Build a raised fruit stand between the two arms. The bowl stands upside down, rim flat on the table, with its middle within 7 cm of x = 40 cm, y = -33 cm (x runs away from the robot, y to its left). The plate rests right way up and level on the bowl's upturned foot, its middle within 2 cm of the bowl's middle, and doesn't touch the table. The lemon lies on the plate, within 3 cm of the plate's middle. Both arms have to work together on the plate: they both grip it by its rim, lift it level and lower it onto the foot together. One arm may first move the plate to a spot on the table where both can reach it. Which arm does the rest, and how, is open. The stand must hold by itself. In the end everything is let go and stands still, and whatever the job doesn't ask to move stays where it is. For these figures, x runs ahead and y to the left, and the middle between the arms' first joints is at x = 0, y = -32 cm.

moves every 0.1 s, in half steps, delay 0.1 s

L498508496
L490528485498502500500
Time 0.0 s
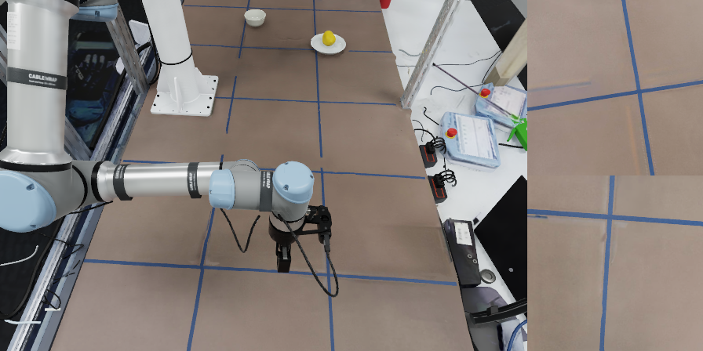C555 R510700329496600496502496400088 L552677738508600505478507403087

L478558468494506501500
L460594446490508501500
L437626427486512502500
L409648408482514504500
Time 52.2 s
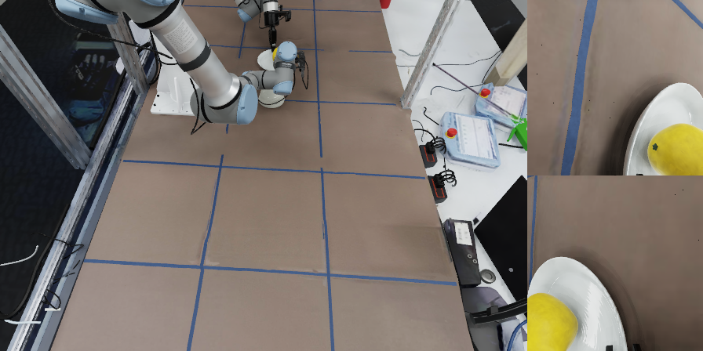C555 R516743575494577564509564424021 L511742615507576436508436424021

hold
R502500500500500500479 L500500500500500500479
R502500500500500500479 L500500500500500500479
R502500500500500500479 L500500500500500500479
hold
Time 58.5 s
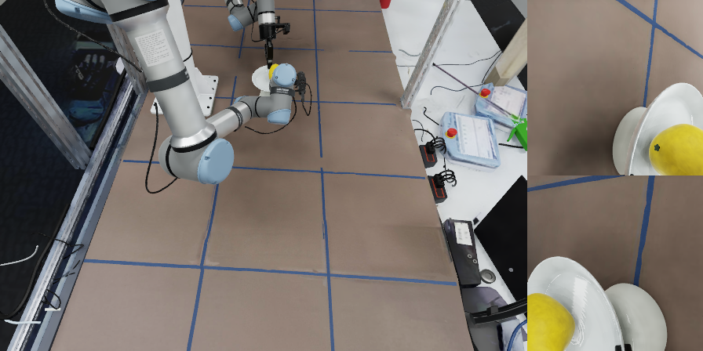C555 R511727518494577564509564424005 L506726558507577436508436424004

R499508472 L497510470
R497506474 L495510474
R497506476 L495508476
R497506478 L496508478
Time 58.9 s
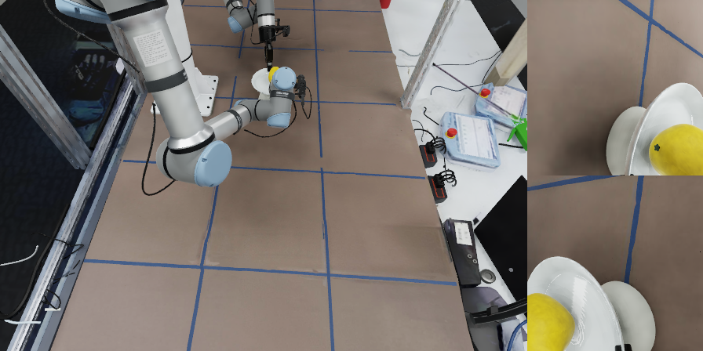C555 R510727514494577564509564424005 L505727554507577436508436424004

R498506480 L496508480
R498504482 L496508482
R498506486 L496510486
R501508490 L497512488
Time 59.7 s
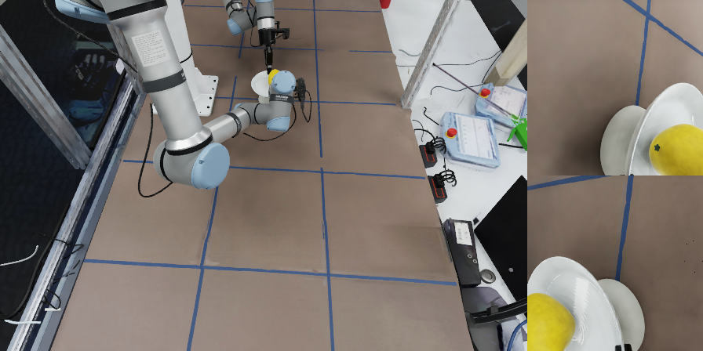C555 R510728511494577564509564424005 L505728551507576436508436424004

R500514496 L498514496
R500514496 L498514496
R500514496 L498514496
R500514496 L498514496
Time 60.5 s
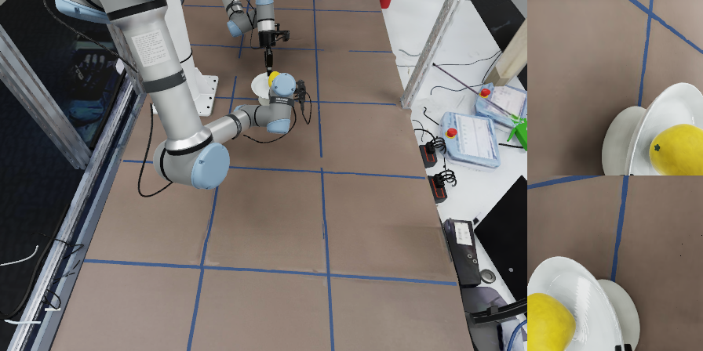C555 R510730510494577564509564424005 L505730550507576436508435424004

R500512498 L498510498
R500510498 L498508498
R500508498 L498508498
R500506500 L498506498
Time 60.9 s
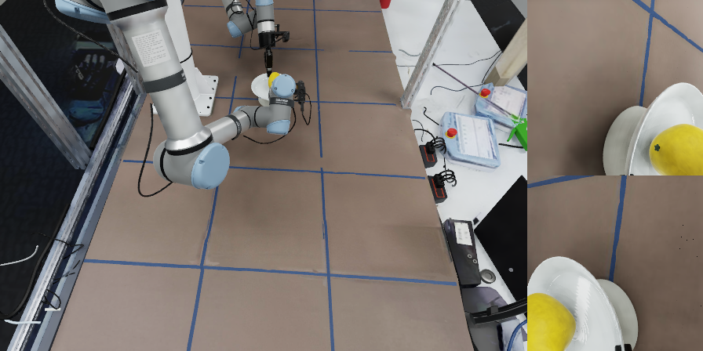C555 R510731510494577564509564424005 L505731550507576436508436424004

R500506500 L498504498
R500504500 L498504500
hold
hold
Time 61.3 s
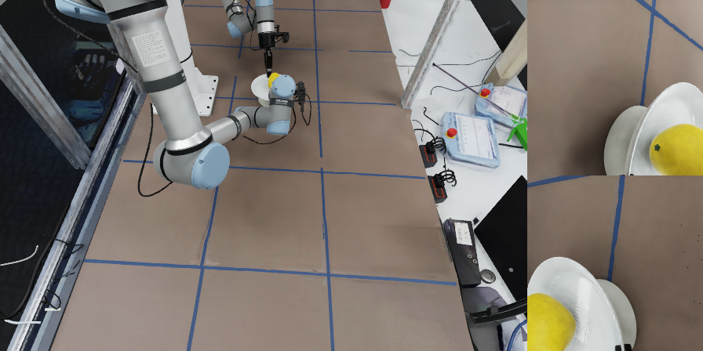C555 R510731510494577564509564424005 L505731550507577436509436424004

R500502500500500500519 L500500500500502500519
R498502500500500500519 L500500500500500500519
R498502500500500500519 L500500500500500500519
R498502500500500500519 L500500500500500500519
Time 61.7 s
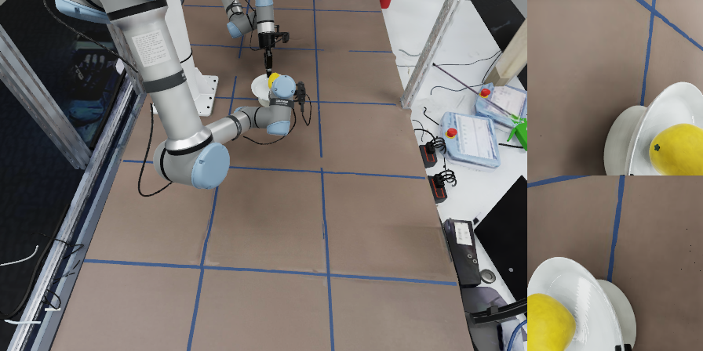C555 R510732510494577564509564424010 L505731550507576436508436424009

R500502498498500500509 L500498500500500500509
hold
hold
hold
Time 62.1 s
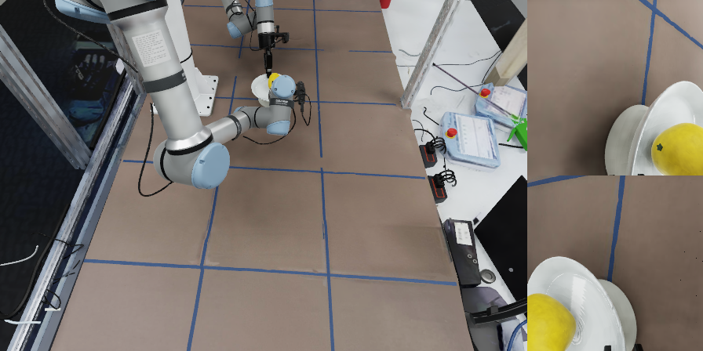C555 R510732510494577564509564424024 L505732550507577436508436424023

hold
R500496502
R500496502
hold
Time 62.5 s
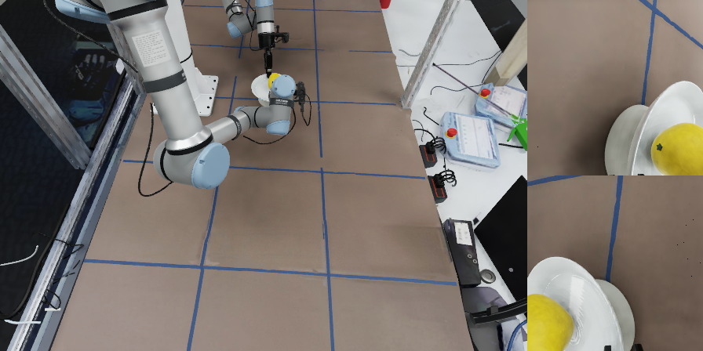C555 R510732510494577563509564423024 L505732550507577436508436424023

R501488492 L501490510
R502480484 L500482516
R503472477 L499472524
R505468471 L499468528
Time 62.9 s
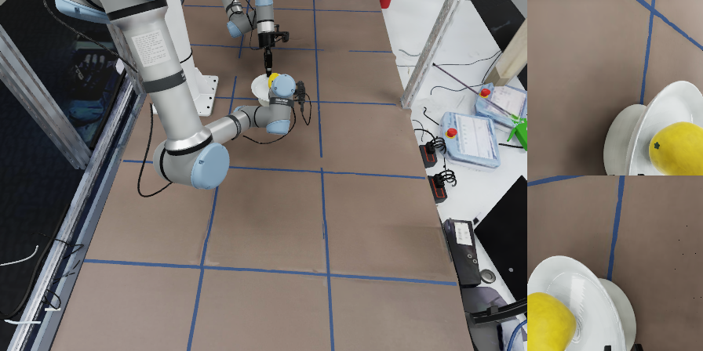C555 R510731509494577563509564424024 L505730551507577436508436424023

R505464469 L498464532
R504464467 L498464532
R504462467 L498464532
R505466471 L497468530
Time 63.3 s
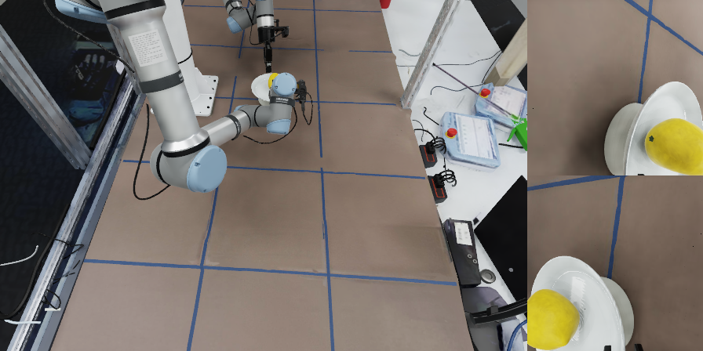C555 R510727506494577564509564424024 L504726554507577436508436424023

R505466471500500500540 L497468530500500500540
R505466471500500500540 L497468530500500500540
R505466469500500500540 L497466530500500500540
R504464467500500500540 L498464532500500500540
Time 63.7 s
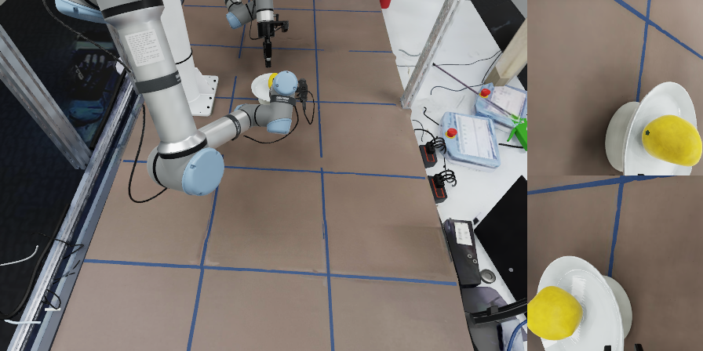C555 R511722503494577564509564424030 L504722557507576436508436424029

R504464467500500500540 L498464532500500500540
R506462467500500500537 L498464532500500500537
R506462467500500500524 L498464532500500500524
R505466471500500500524 L497468529500500500524
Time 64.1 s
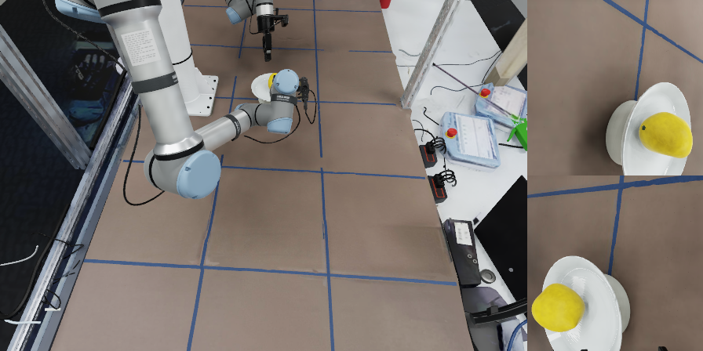C555 R511718499494577564509564424070 L503718561506576436508435424069

R503476477500500500512 L499476522500500500513
R502486486 L500486514
R503492492 L501492508
R502496496 L501496506
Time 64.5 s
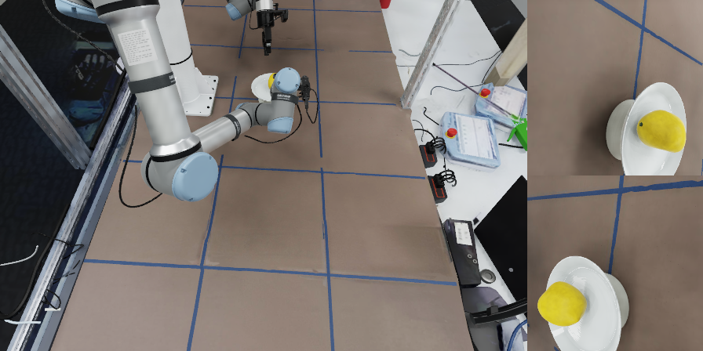C555 R511715496494577564509564424088 L503714564506576436509435424087

hold
hold
hold
hold
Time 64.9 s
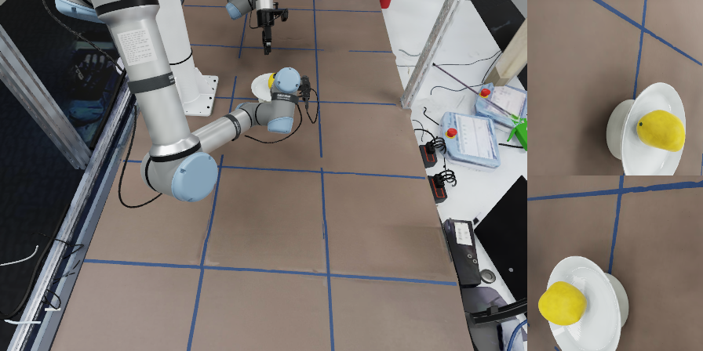C555 R511714496494577564509564424088 L503714564506576436509435424087

hold
hold
hold
hold
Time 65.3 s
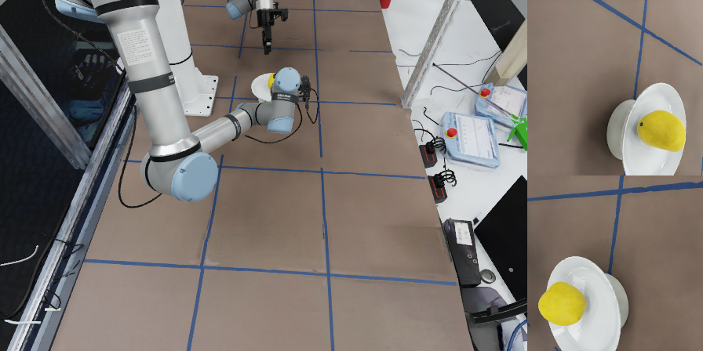C555 R512714496494577564509564424088 L503714565506576436508435424087

hold
hold
hold
hold
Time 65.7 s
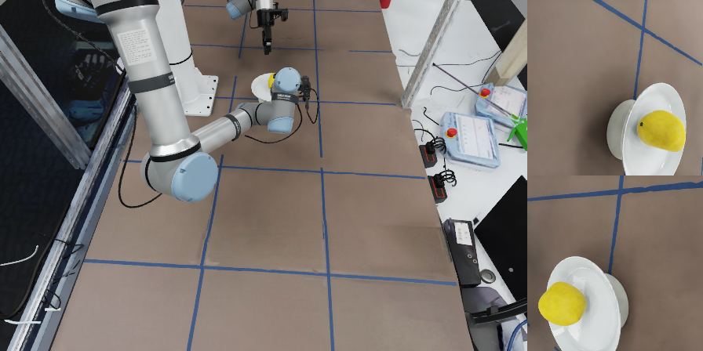C555 R512714496494577564509564424088 L503714565506576436508435424087

hold
hold
hold
hold
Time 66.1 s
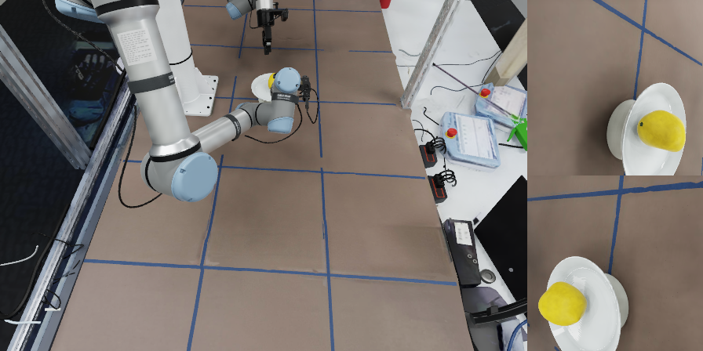C555 R512714496494577564509564424088 L503714565506576436508435424087

done
